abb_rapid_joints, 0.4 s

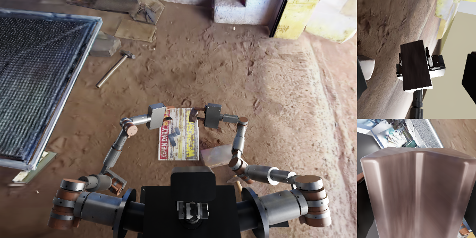R joints -62 108 143 -61 49 96 11, 577 -70 391, 23 97 -7, -53 6 -84, 54. L joints -105 -91 111 -109 -34 60 -79, 551 84 442, 43 -82 -38, 39 -22 90, 72. Camera -118 30 1543, 50 1 -87, -1 -100 -1
T_ROB_R: MoveAbsJ [-61.8,108.1,143.1,-60.6,49.5,95.6,11.4], vmax, fine, tool0;
T_ROB_R: g_MoveTo 54.3;
T_ROB_L: MoveAbsJ [-105.3,-91.3,111.0,-108.8,-34.2,60.1,-79.3], vmax, fine, tool0;
T_ROB_L: g_MoveTo 71.9;

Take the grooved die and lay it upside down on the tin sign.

T_ROB_R: g_MoveTo 13.4;
T_ROB_L: MoveAbsJ [-103.9,-88.8,116.6,-107.4,-43.1,51.5,-87.1], vmax, fine, tool0;
